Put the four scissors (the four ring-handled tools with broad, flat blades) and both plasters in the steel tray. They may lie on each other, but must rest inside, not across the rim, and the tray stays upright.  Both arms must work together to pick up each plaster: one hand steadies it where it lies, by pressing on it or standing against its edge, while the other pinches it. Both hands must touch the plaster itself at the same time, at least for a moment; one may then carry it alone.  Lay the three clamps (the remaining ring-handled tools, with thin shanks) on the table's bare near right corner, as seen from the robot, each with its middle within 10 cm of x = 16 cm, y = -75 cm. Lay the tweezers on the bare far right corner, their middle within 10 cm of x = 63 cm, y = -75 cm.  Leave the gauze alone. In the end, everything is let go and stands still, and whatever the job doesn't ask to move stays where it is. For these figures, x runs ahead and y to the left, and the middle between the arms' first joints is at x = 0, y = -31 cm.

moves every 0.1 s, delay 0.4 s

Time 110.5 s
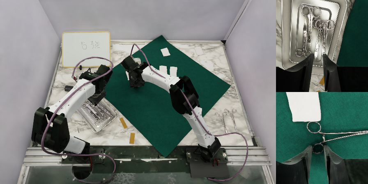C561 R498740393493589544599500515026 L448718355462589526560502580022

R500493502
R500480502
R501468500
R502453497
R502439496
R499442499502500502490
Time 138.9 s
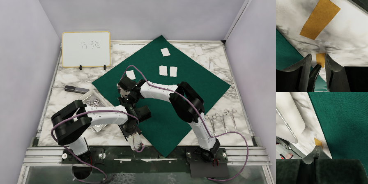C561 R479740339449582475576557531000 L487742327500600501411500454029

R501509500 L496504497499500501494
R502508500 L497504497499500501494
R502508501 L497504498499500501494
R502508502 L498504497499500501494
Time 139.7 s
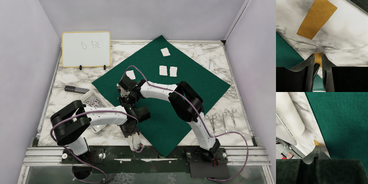C561 R479741339448581473575559530000 L486742327499600501411500454017

R502508501 L498504498
R502508501 L498504498
R503508502 L497504498
R502508502 L498504498
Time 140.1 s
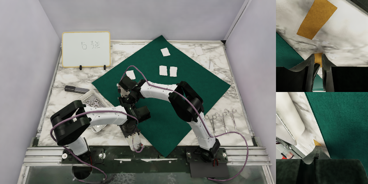C561 R479741339448581473575559530000 L486742327499600501411500454017

R502508502 L497504498
R502508501 L498504498
R503507502 L498504498
R503508502 L498504498
R502507501 L498504498
R502508502 L498504498
R502508502 L498504498
R503508502 L498504498
R503503501 L497504498
R502499501 L498504498
R507491503 L498504498
R511484505 L498504498
R522475509 L501498499
R531466510 L505492500
R548459511 L507483499
R558453509 L510474499
R561450500 L509461498
R559451494501499503500 L508452498
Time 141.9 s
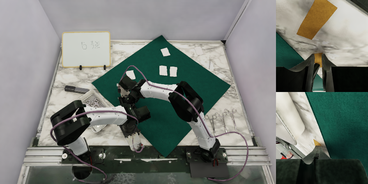C561 R480741339448581473575558531000 L486742327499600501411500454017

R558456488501498504500 L503448497
R558461486500497504500 L501444497
R556463486499497505500 L500457496
R554464486499497505500 L499471496
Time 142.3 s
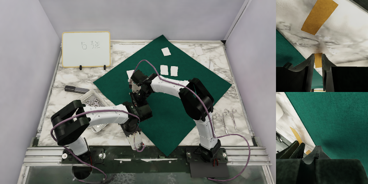C561 R497737344452584476579554529000 L487738327498600501411498454017

R545466484499497506500 L499482496
R535467483498497506500 L501485497
R519470484498497507500 L503486498
R507472486498497507500 L505486499501500497500
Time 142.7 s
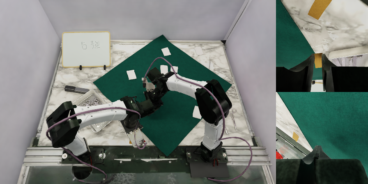C561 R513733343453585477580552529000 L488727328499600501411499454017

R500474486497498507500 L505487500501500496500
R497474487497498506500 L504489501501500497500
R496474488497499506500 L502494500
R496474488497499506500
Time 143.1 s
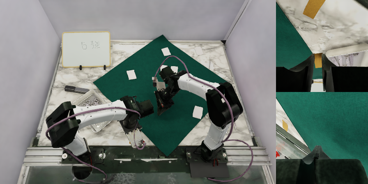C561 R527730343453585478580552530000 L487726326496600500411497454017

R496476491498500506500
R496480495499500505500 L501502499
R497488498500500503500 L501502500
R498495500 L501502500
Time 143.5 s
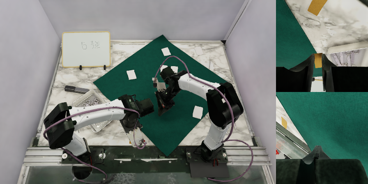C561 R528730341453585476579552531000 L488723327499600501411500454017

R498499503
R498500504
R498500504
R499502503
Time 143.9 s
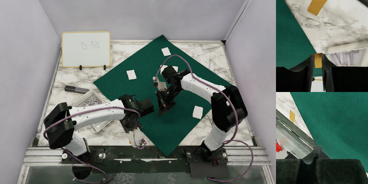C561 R527724338449582474576557530000 L488723327499600501411500454017

R500502502
R500502501
R500502501
R500502501
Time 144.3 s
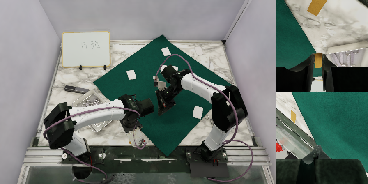C561 R527723339449582474576557530000 L488723326499600501411500454017

R500502501
R500502501
R500502501
R500502501
R500502501
R500502501
R501502500
R501502500
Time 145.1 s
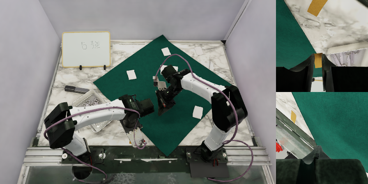C561 R527723339449582475576557531000 L488723326499600501411499454017

R501502500
R501502500 L492499508500490500500
R501502500 L485498517500481500500
R501502500 L473498527500466500500
R501502499 L465497533500455500500
L463497529500449500500
L463497524500447500500
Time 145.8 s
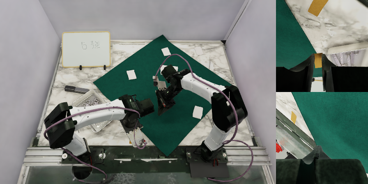C561 R527723339448582475576557531000 L488723327499600501412500452017

L464497514500446500500
L464498507500445500500
L461501501500445500500
L458505496500444500500
